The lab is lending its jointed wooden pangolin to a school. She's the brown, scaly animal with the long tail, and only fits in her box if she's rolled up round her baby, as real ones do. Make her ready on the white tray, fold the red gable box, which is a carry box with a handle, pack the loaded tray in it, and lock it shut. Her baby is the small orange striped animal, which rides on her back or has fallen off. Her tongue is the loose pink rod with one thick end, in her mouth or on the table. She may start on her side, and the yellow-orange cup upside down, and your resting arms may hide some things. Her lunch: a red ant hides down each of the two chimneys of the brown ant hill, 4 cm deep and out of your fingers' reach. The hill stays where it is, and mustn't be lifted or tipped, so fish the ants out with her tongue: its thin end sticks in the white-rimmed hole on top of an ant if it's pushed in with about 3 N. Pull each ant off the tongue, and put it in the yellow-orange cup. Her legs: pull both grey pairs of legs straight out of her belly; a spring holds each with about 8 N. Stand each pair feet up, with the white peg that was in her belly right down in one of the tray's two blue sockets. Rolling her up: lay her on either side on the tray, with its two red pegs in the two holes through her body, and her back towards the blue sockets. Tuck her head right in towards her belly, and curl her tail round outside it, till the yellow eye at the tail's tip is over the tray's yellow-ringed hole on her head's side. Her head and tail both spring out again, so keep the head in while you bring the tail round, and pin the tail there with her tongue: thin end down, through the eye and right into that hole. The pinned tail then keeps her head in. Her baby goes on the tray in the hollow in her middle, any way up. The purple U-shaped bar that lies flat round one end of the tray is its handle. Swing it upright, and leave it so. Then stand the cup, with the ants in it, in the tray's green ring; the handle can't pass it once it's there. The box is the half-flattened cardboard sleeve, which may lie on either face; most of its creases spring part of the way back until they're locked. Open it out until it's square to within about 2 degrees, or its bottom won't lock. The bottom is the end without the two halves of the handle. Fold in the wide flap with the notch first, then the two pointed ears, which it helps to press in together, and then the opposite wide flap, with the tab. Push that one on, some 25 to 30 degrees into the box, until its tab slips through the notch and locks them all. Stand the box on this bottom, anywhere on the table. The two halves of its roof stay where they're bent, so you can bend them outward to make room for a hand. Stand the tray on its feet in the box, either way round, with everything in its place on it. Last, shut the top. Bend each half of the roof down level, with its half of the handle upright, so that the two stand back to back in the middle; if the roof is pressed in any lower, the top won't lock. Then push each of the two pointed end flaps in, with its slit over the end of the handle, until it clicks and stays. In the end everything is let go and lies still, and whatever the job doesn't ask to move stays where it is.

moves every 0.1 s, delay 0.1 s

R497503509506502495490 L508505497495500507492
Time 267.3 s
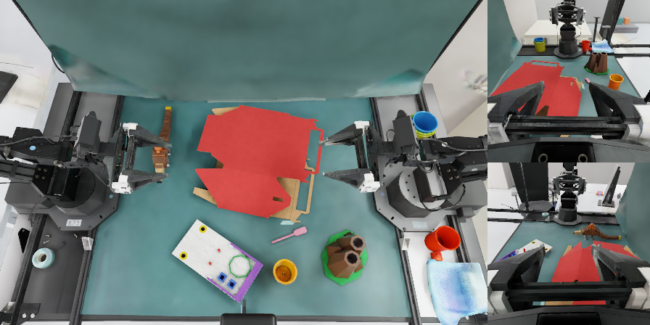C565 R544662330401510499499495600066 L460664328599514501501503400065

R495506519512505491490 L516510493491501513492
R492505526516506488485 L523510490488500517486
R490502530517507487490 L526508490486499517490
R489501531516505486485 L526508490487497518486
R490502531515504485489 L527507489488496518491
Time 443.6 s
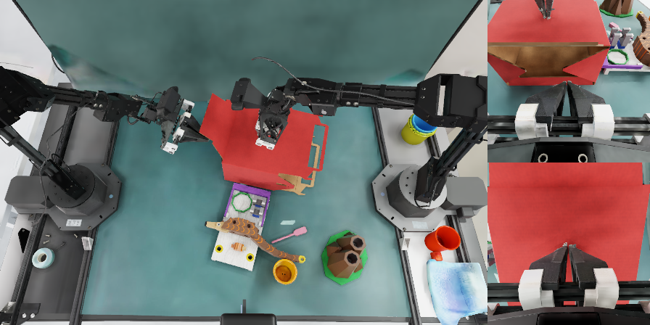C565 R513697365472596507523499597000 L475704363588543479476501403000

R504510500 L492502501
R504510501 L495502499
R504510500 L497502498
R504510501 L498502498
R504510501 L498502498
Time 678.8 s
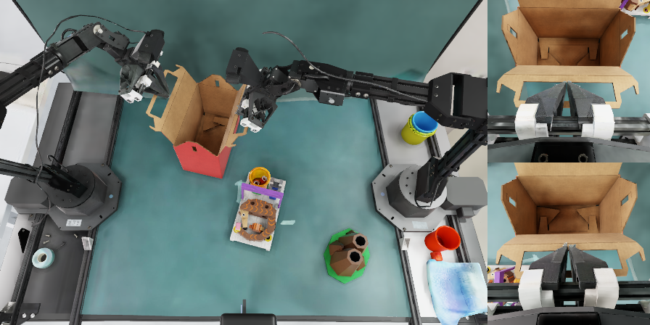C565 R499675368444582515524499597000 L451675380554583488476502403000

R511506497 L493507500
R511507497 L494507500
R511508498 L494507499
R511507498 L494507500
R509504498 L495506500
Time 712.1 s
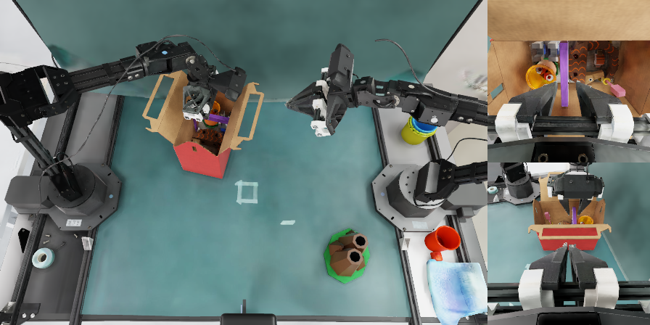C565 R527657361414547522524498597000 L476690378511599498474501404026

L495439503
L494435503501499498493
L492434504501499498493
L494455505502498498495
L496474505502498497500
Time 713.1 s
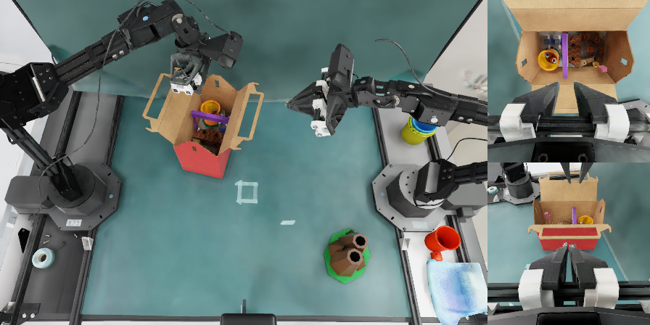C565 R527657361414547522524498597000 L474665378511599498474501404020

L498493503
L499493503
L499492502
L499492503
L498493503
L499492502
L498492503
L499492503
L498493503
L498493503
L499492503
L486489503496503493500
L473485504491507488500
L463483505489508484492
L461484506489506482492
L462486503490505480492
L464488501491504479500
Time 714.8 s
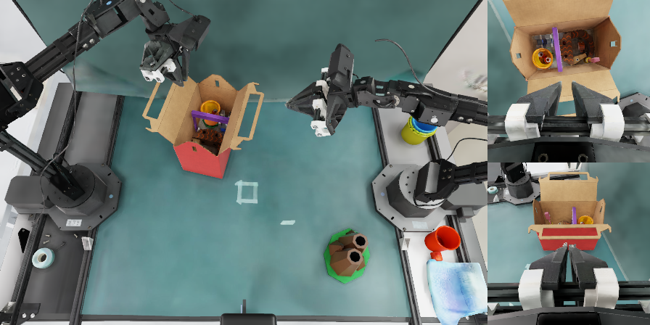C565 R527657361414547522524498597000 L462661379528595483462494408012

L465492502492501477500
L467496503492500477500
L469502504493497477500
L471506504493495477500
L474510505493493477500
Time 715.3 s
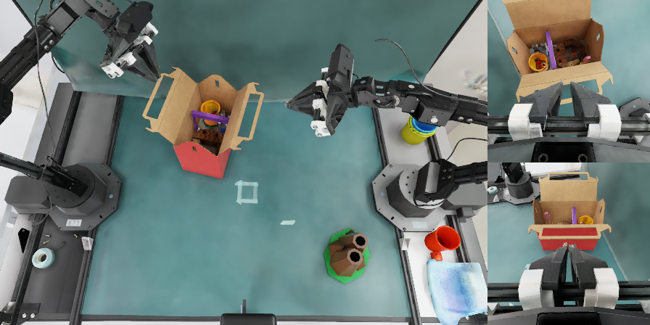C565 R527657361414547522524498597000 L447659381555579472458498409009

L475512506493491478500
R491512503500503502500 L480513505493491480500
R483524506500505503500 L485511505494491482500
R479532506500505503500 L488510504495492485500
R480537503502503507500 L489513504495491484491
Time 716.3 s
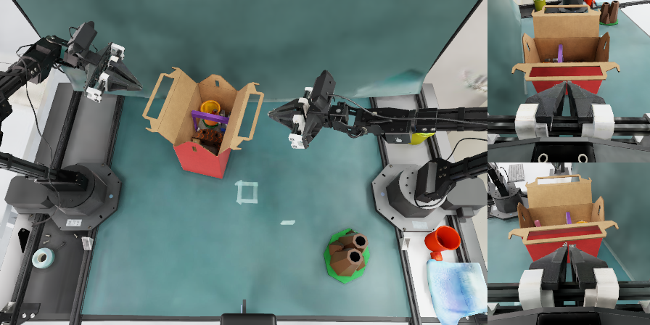C565 R518674365409529531533501595000 L435673383590538478475503403000

R495525498504499510500 L503527500493498485500
R491526499504499511500 L507529499493499483500
R492522498503499508500 L505524499494499486500
R489514500502499505500 L512515496495499491500
R484509500 L518509495496499495500
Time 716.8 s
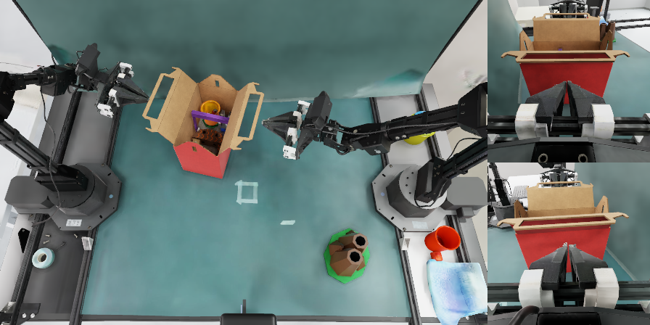C565 R514684365406513532532500595000 L437684383596517477476502403000

R482505501 L521507493497500497500
R487500500 L514505495498499498500
R488499498501498502500 L510504496498499498500
R488498498501498503500 L510503497497499498500
R488498499 L510503497498499497500
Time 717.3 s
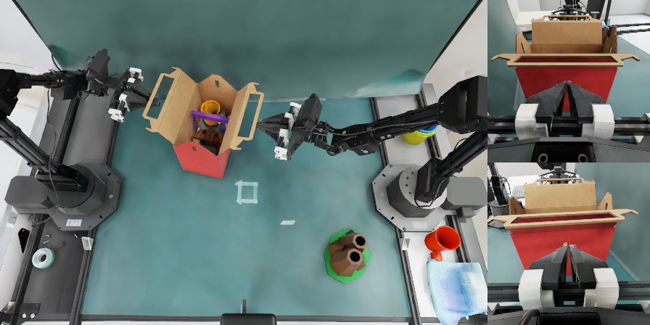C565 R509687367406512532532500595000 L443686382596515477477502403000

R489498499 L510503496498500498500
R490497498 L509503497
R490497498 L508503497497499498500
R490498498 L508503497498499498500
R492497498 L506503497
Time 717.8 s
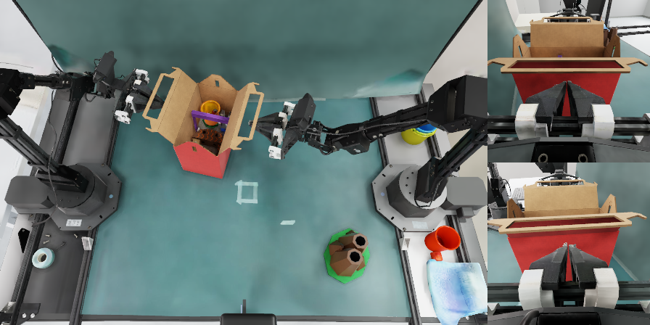C565 R506688368406511531531500595000 L447686381596513477476502403000

R494497497 L504503498
R496497496 L501502498
R497497496 L500502498
R498496496 L500502498
R498496496
R498496497
R498496496
R498496496 L500501499
R498496496 L499501498
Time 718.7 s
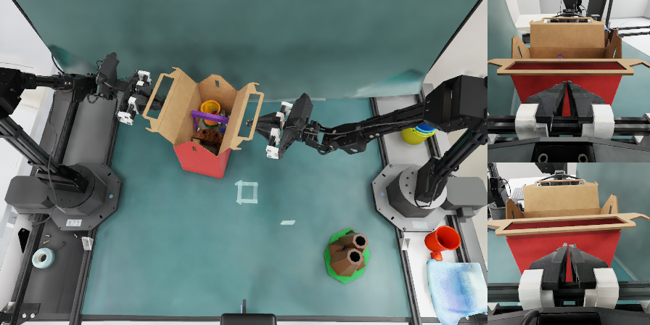C565 R505688368406511531531500595000 L448687380597513477477502403000

R498496496
R498496496
R498496496
R498496496
R498496496
R498496496
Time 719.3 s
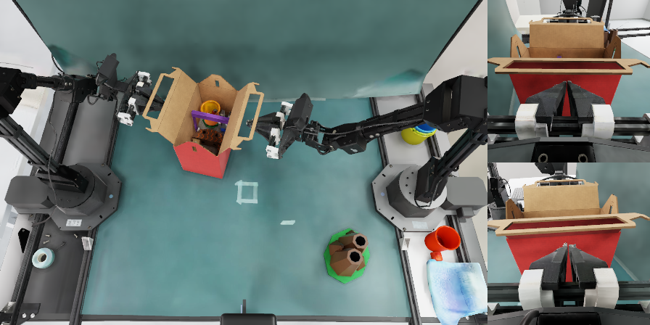C565 R505688368406511531531500595000 L448687380597512477477501403000

R498496496
R498496496
R492495498 L506498499
R487493499 L511497498
R483492500 L515496496
R482492500 L516496495
R482492500 L516495496
R482492500 L516494497
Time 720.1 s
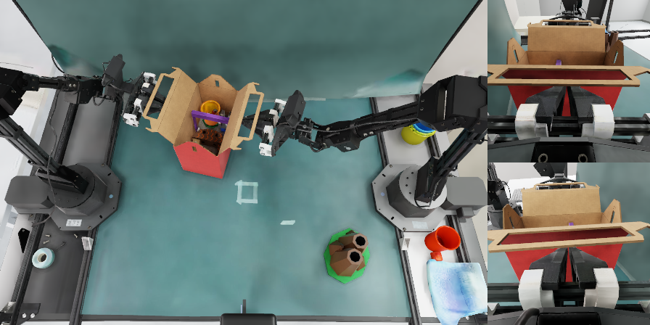C565 R500687369406511531531501595000 L453687378597511477477500403000

R483491499 L516491497
R483489499 L515489497
R482488499500498498500 L516489498502500503500
R482489500499498495500 L517489498503500506500
R487490498499498497500 L512491500503500505500
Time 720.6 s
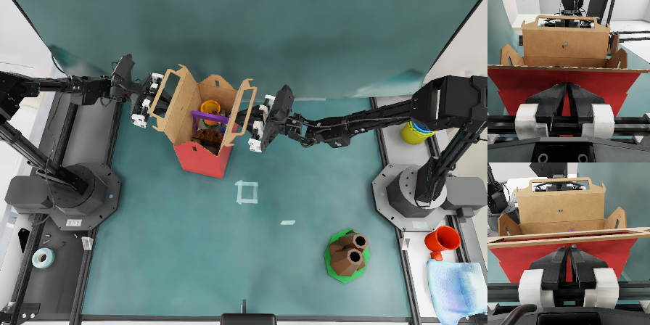C565 R493685371406514531531501595000 L459685376596514477477498403000

R487492498498498494500 L512492500504500507500
R487491498497499493500 L511493500505500509500
R487492499497499492500 L512493500506500509500
R491490498498499495500 L510493500505501506500
R491491498499499496500 L509495500504501505500
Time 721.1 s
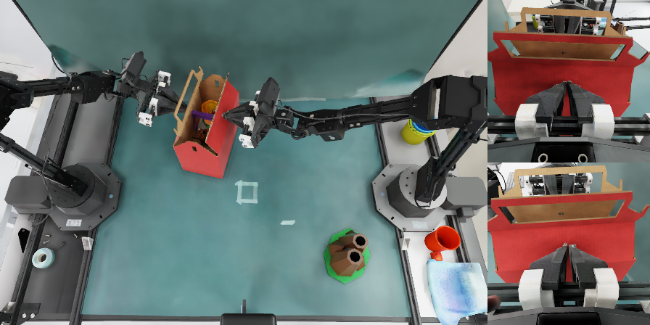C565 R489685372408526530531501595000 L464684375594526478477498403000

R491491498499499496500 L509496501504500506500
R490493498499498495500 L510495501504500507500
R489494498499498494500 L510496500505500507500
R492495498499499497500 L508495501505500504500
R495493497 L505494503504500501500
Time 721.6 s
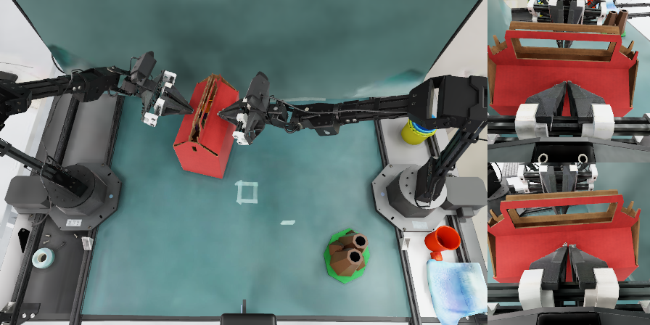C565 R486685373411535528531500595000 L466686374591536478477498403000

R497493496 L503493503
R497493496 L502493504
R497493496 L503493503
R497493496 L502493504
R497493496 L502493504
R497493496 L502493504
R497493496 L502493504
R497493497 L502493504
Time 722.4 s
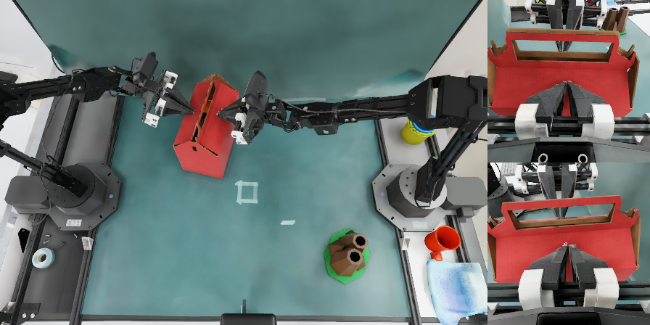C565 R485685373411536528531501595000 L467686374590537478477499403000

R498494497 L502494503
R499496498 L501496502
R500496499 L501498501
R500497499
R500496499
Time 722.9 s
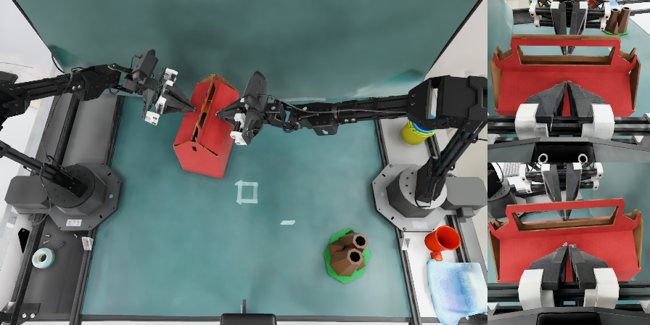C565 R485684372411536528530501595000 L467684375591537479477501403000

R500497499
R500497499
R500497499
R500497499
R500496499
R500497499
R500497500
R500497500
R499500500500500498500 L502501499500500504500
R498503501499500495500 L503501498501500507500
R497503500498500495500 L504501498502501507500
R496505501498500495500 L503503499503501505500
R495508501498500493500 L503503500502500505500
R496507501498500495500 L503503500501500504500
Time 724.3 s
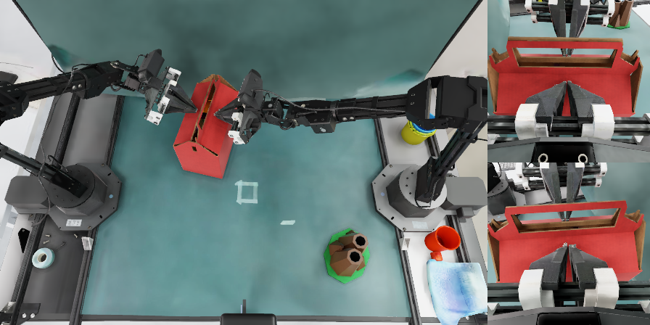C565 R484685373413541527530500595000 L469685375587544479477501403000

R498506500498500497500 L502501501
R499506500
R499505500
R500505500
R500504500
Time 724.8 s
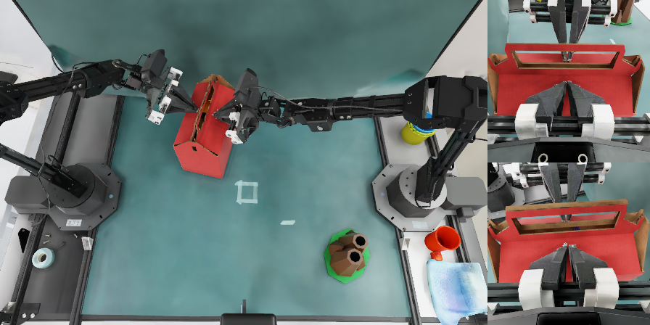C565 R483685373414544527530500595000 L469685375586546479476501403000

R500504500
R500504500
R500504500
R500504500
R500503500
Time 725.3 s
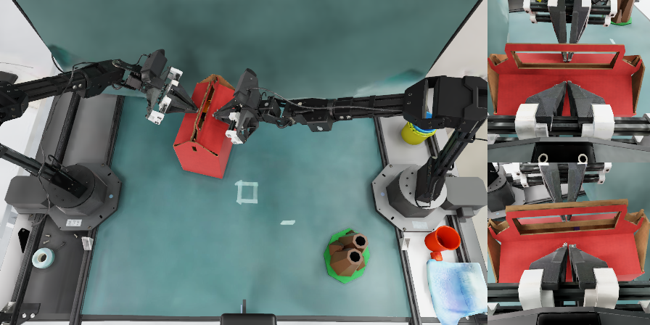C565 R483686373414544527530501595000 L469685375586546479476501403000

R500503500
R500503500
hold
hold
hold
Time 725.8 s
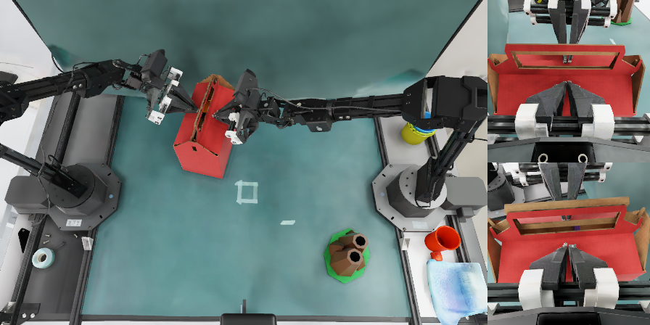C565 R483686373414544526530501595000 L469685375586546479476501403000

hold
L500502500
L500503500
L500505500
L500506499
L500506499
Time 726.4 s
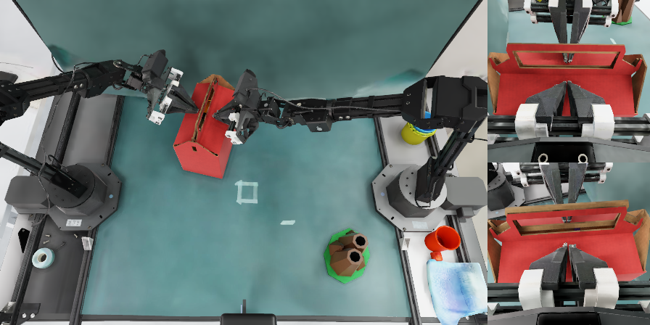C565 R483686373414545526530501595000 L470686375586546479476501403000

L499506498
L499505497
L498505497
L498505497
L498504497
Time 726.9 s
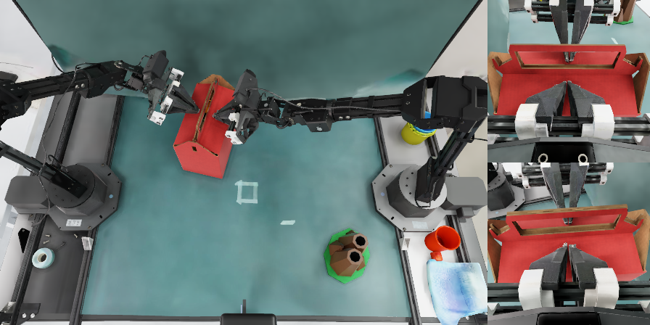C565 R483686373414545526530501595000 L470686375586546480476502403000

L498504497
L498504497
L498504497
L498504497
L498504497
L499503498
L499502498
hold
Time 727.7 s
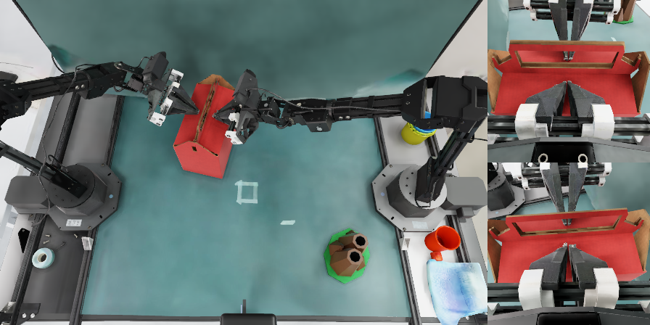C565 R483686373414545526530501595000 L470687375586546480477501403000

hold
hold
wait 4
R499502501500500498500 L501500500501500502500
R498504501499500497500 L502501500501500503500
R498505501499500496500 L503502499502500504500
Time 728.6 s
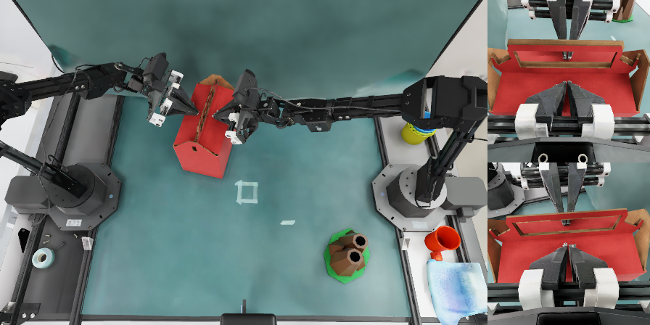C565 R483687373415546526530501595000 L469688375586548480476501403000

R497505501499500496500 L504500500502500503500
R497504501499500496500 L505499501502500503500
R497503502499500496500 L505498501502500503500
R498502501 L504497502
L503496502
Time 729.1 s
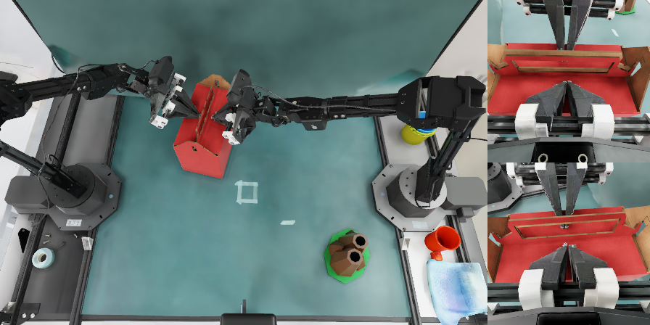C565 R482689373418551525530501595000 L470690374583553480476500403000

L503494503
L503494503
L502494503
L502494503
L502494503
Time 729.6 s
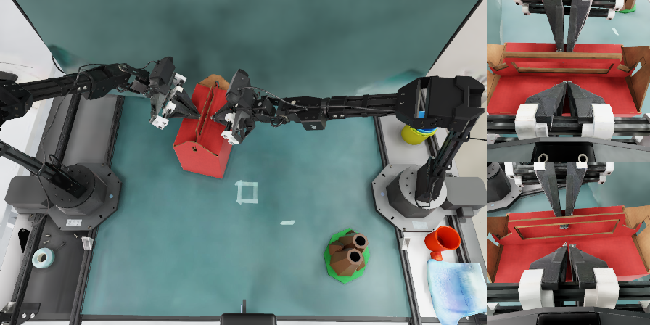C565 R481689373418552525530501595000 L470690374582553480476500403000

L502494503
L502495503
L502494503
L503494503
L502495503
L502495503
L502495503
L502495503
L500491502
L498487501
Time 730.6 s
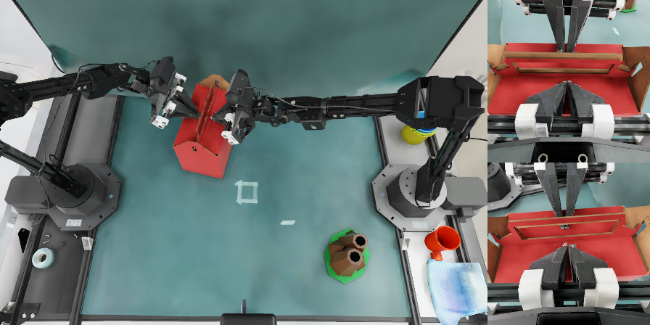C565 R481689373418552525530501595000 L470690374582554480476500403000

L498485501500500494500
L500485502498501489500
L501488504496500484500
L502493504494499482500
L503496503494498480500
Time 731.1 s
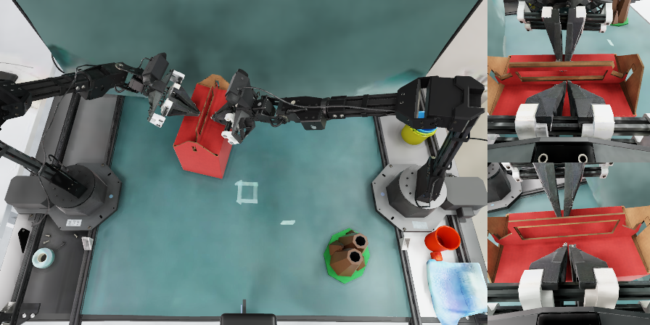C565 R481689373418552525530501595000 L471686373588542477474502404000

L503497503494497480500
L502498503495497487500
L500498503496497494500
L499499503498498498500
L498500502
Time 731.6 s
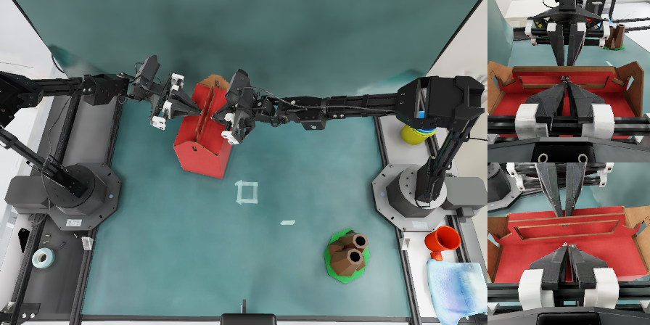C565 R481689373418552525530501595000 L472685373594523477476501403000

L498500502
L498501502
L498501502
L498501502
L498500502
L498500502
L498500502
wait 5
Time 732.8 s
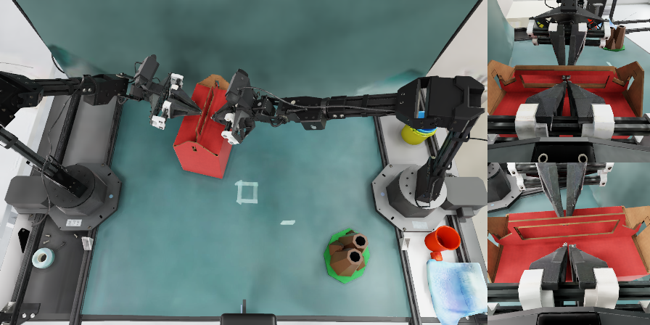C565 R481689373418552525530501595000 L472685374595523477476501403000

hold
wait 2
L503500499
L506501498
L508501498
L509500496
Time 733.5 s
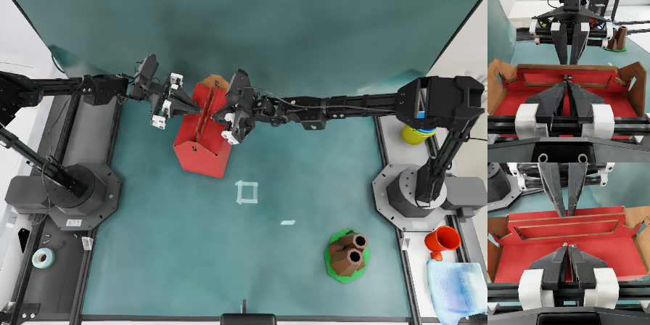C565 R481689373418552525530501595000 L472685374595522478478500403000

L510499496
L510499497
L508498498
L506498499
L504495500
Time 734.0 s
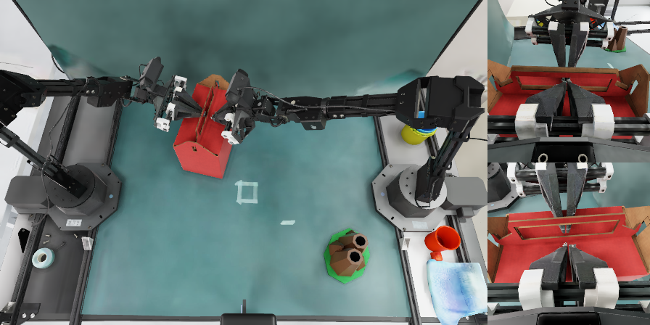C565 R481689373418552525530501595000 L474686373595523478478499403000

L504494500
L504493500
L504492500
L504491499
L503490499
L504489499
L504488499503501499500
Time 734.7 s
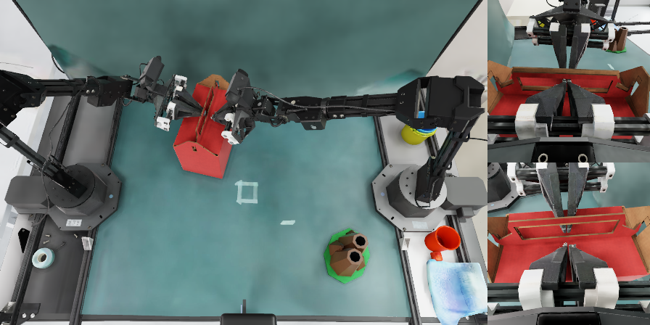C565 R481689373418552525530501595000 L475685373595523478478498402000

L504488499503501499500
L503488499
L503490499
L503491499
L503491499
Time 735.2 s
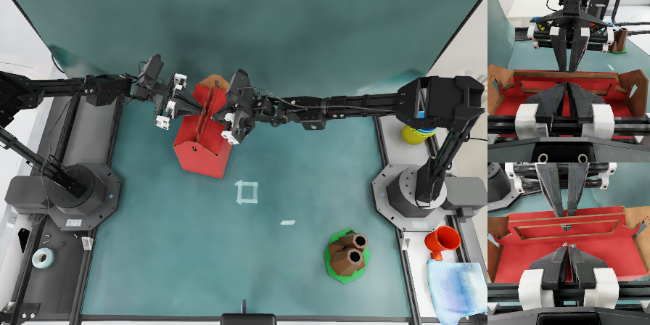C565 R481689373418552525530501595000 L475684373595523478478499402000

L503492499
L503492499
L503493499
L503493499
L503494499
L503494499
L502495499
L502495499
L502495499
L502495499
L502495499
L502496499
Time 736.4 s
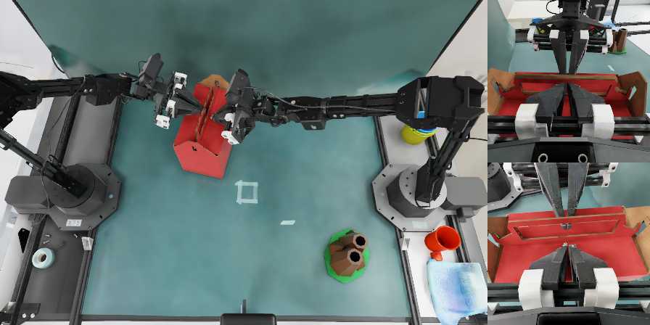C565 R481689373418552525530501595000 L475683373595523478477500403000

L501498500
hold
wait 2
L497501501
L493502502
L485501504
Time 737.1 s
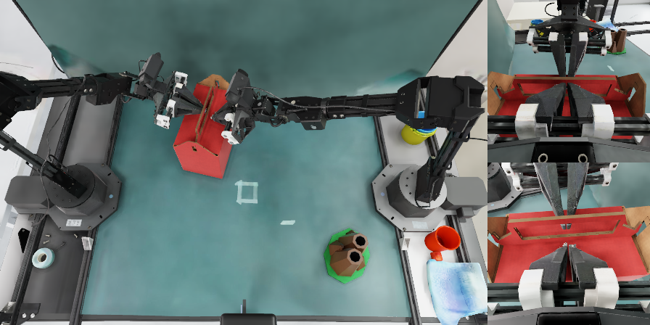C565 R481689373418552525530501595000 L475682373595523477477501403000

L477500507
L477497509503502500500
L479495508505504501500
R503494499 L486492509511508502500
R506489498 L490488510515511502500
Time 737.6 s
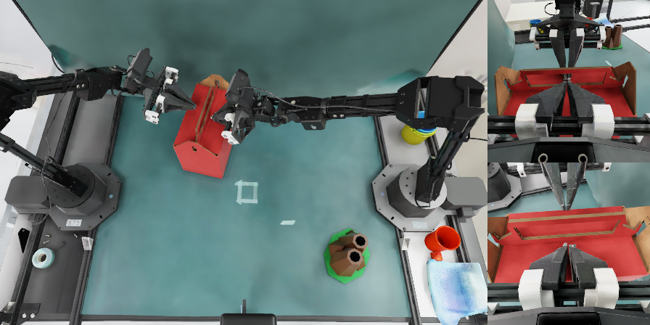C565 R481689373418552525530501595000 L468680376594524474472506404000

R508482493500499499500 L493487511517513503500
R510478488499499497500 L494486510518513503500
R507480474497497492500 L495489511516512503500
R504481464496496487500 L495491510514510503500
R501481463497496487500 L496494509511508503500
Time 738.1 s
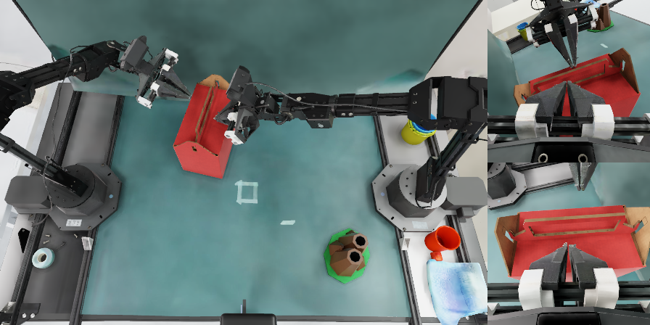C565 R484684368422558523529501596000 L466674379587535464454527415000

R500482463498497487500 L496495510511508504500
R500482463498498486500 L497495510511509504500
R499483467498498487500 L498496509511508504500
R492492467498498488500 L499497508510508504500
R484502467498499489500 L500498508510509504500
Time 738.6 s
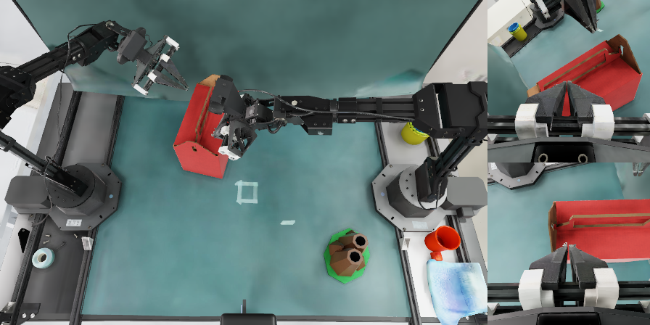C565 R484676352434573517525500597000 L465670382580546461442539428000

R480509465498500488500 L501498508510509505500
R477512474499500491500 L502497509511511506500
R474515486500500494500 L503497510513513507500
R475516499500500497500 L504497510514514508514
R478516508 L505499511515514508506
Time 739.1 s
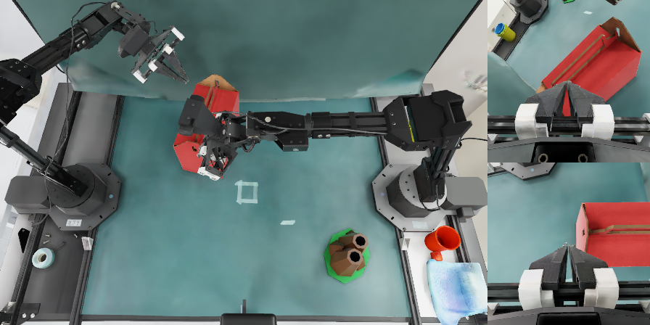C565 R475678340443581515524499597000 L465667386569560459429545447001

R486511508 L507500511515514509500
R494507507 L508500512515514509500
R499504507 L509502512514514510505
R500503507 L510503513514514510505
R500503507 L512505514514514510505
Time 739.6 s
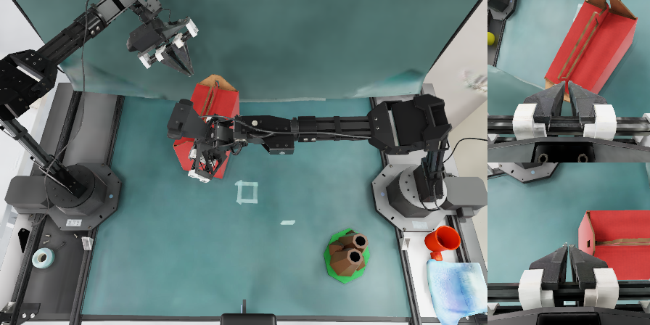C565 R470681340443581514523499597000 L468666391551577462414544474004

R500503507 L513506514514514511500
R500503507 L514506514514513511500
R500502506 L514505514515513512500
R500503505 L515505515516512512505
R500503505 L515506515516511512505
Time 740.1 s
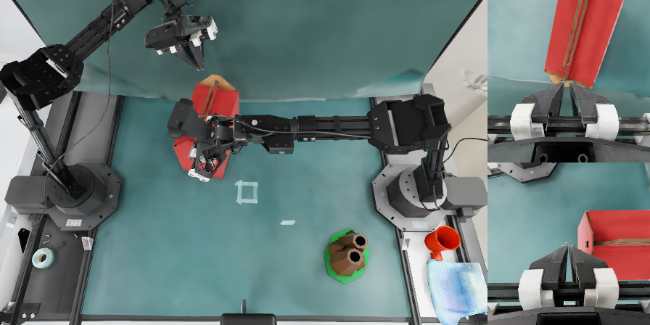C565 R470681340443581514523499597000 L474667396530591472405532501007

R500502504 L516506516516510512506
R500502505 L516505517516510513500
R500503505 L515506516516509514505
R500502505 L514508516516507515500
R500502505 L511513514512505511500
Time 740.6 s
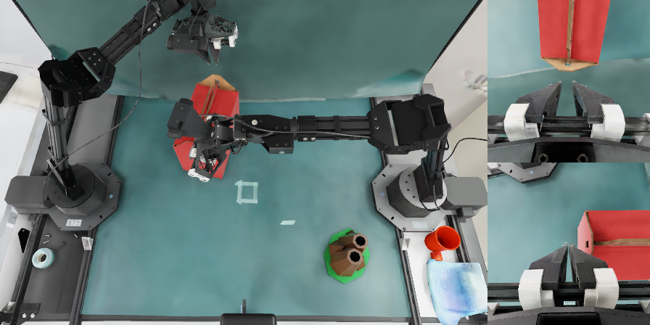C565 R470681341443581514523499597000 L481668403509599492403510521015

R500503505 L508518511507503506500
R500501504 L503519509503501502500
R500500502 L500519508
L498519506
L497513504
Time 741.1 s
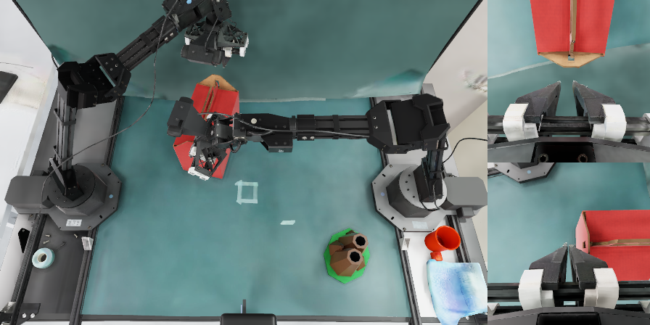C565 R470681342444581515524499597000 L485675405502600499403502525016

L496510504
L496510504
L496509504
L496509505
L495508505
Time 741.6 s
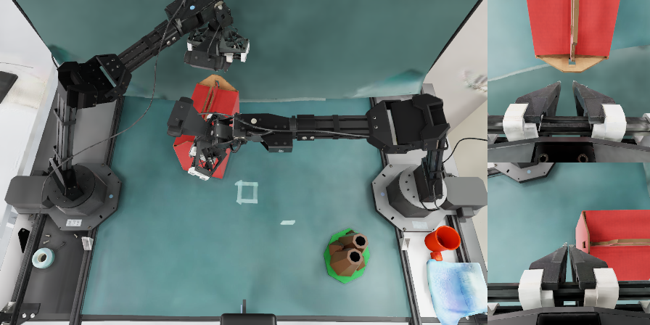C565 R470681342444581515524499597000 L485680405502600499403502525016

L495507504
L495504504
L495501504
L495499504
L495498504
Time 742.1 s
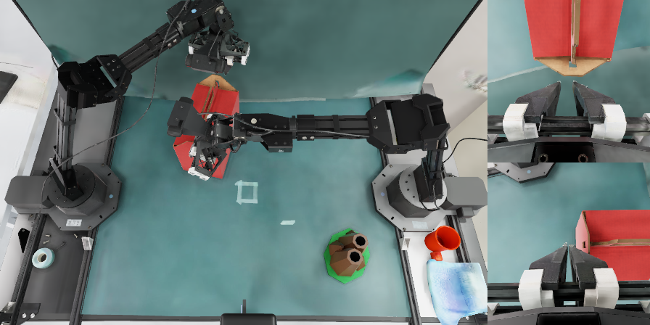C565 R470681342444581515524499597000 L485682406501600499403502526016

L495498503
L496498503
L496497503
L496496503
L496496503
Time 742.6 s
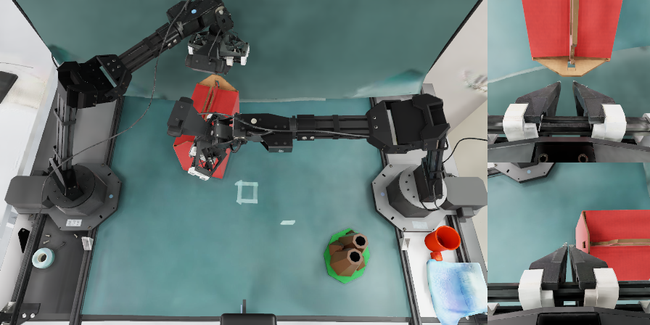C565 R470681342444581515524499597000 L485683406501600499403501525016

L496496503
L496496503
L496496503
L497497502
L498496501
L499498500
hold
L500498499
